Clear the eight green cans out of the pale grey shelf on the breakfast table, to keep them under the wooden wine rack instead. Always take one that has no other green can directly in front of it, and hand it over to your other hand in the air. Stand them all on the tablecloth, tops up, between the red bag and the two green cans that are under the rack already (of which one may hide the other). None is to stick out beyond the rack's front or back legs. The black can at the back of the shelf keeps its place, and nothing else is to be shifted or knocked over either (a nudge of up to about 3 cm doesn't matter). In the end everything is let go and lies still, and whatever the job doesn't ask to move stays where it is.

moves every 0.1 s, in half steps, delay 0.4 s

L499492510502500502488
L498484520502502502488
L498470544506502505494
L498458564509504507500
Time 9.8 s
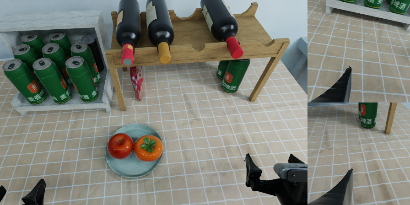C551 R569618302504538592600499497100 L418621286498542591598483510100

L499456558511504507500
L500458566515504507500
L499464574513504507500
L500464588515506509500
L500466566515504507500
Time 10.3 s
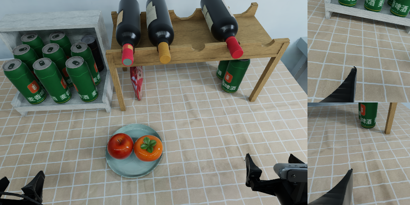C551 R569618302504538592600499497100 L417619292498542591598485509089

L504468569515504507500
L505474575513502507500
L504474589513502509500
L502476568514500505500
L510478569514502505500
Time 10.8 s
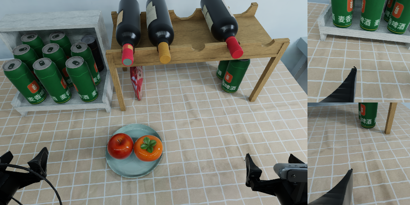C551 R569618302504538592600499497100 L417614306498536593599490506089

L517482574512502505500
L522476586515502507500
L514480564512500505500
L520478562512500505500
L530480567512500505500
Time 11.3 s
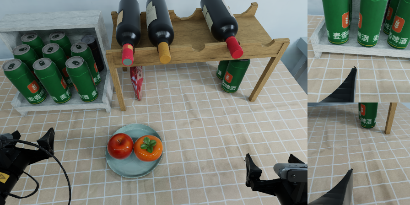C551 R569618302504538592600499497100 L418611320498531595600494504089

L537478580514500505500
L527482559512498503500
L531480557512498503500
L537482558512498503500
L540480562512498503500
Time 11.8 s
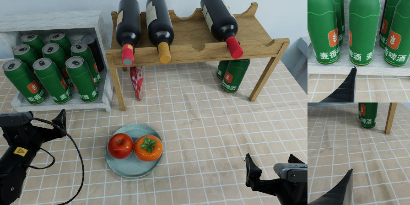C551 R569618302504538592600499497100 L423609334498525597600497502089

L532482549510498503500
L526484539508500501500
L525486532508500501500
L523488530506500501500
L522488526506498503500
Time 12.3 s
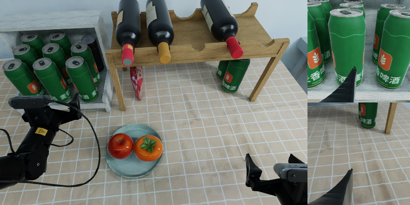C551 R569618302504538592600499497100 L430606346498519598600499503089

L516490522
L512492517
L512492517504500500500
L512492517
L514492517506500501500
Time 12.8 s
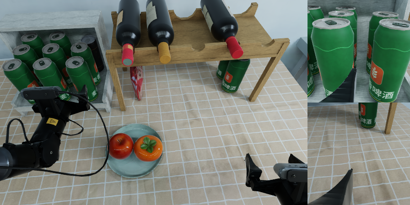C551 R569618302504538592600499497100 L435605352497515599600500503089

L513492513
L509494509
L505494507
L504494504
L504494504
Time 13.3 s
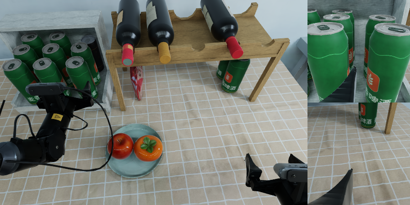C551 R569618302504538592600499497100 L437604355497514599600500503089

L504494502
L504496502
L504496502
L502496502
L502496502
L504496502
L504496502
L502496502
L502496502
R497494508 L503498514
R494488518 L502500524
R486472541504494500500 L501506548
R480456560506492501500 L502510566
R473448576510488501500 L502512568
R472448586514488499500 L502514562
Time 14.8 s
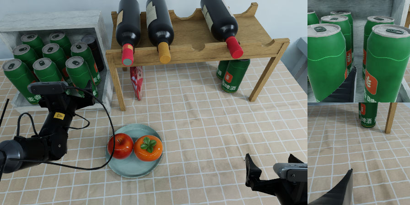C551 R569618302503539592600499497100 L437604357497513599600500503089

R472456582514488499500 L501512550
R464462579512486499500 L500510538
R454466578512482499500 L501508528
R453470570510482499500 L502506522
R452474558510482501500 L503502514498500498462
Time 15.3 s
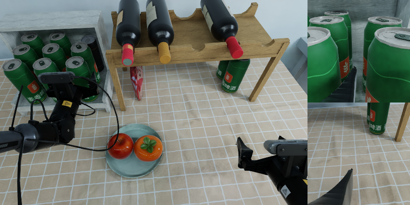C551 R565614314497540592600500503100 L438606368496512599600501503089

R455478546508482501500 L501500508498500498462
R456482536508482501500 L501500506498500498475
R461484530506484501500 L502500504498502500486
R466486525506486501500 L502500504500502500486
R472486521506490501500 L502500504500500500486
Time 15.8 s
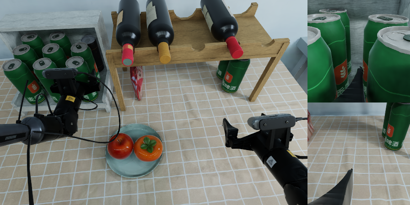C551 R557611327487537592599500514100 L438607373497513599600501503070

R476486518506490501500 L504500502
R478486518506492501500 L504500502
R478486516506492501500
R476488516506492499500
R481488514504492500500
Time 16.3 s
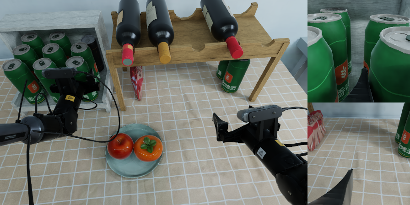C551 R551610331479536591597501522100 L437607373497513599600500503065

R487488511504494498500
R491486509
R493490507
R495492506
R495492506
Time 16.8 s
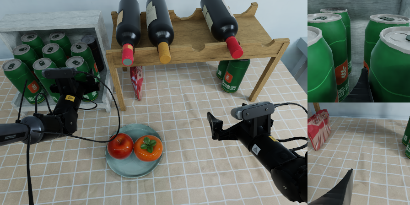C551 R547610333475536590596500527100 L437607373497513599600500503065

R497492506
R497492506
R497492506
R495492506
R495492506
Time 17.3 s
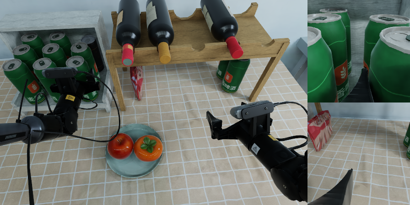C551 R547610333474536590596500527100 L437607373497513599600500503065

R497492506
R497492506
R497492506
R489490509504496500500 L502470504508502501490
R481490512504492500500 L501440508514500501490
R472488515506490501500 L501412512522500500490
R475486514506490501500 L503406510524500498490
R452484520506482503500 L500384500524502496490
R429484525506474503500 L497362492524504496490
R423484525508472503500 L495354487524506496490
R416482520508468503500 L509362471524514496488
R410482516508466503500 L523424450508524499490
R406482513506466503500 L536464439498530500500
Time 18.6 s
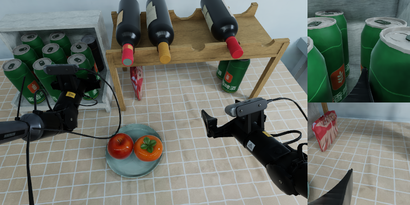C551 R542610335468535588594500534100 L439605374498514599600501501064

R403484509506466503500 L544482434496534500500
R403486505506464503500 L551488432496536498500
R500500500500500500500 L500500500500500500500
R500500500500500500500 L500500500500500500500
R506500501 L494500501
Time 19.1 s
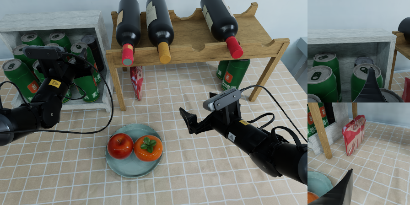C551 R525608338450533580585501553100 L443583368511502599599501489051

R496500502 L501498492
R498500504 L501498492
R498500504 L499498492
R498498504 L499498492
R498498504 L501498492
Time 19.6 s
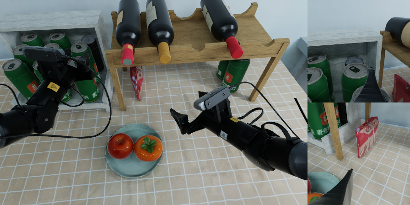C551 R520608338445533577581501558100 L445583366518503598598503482051

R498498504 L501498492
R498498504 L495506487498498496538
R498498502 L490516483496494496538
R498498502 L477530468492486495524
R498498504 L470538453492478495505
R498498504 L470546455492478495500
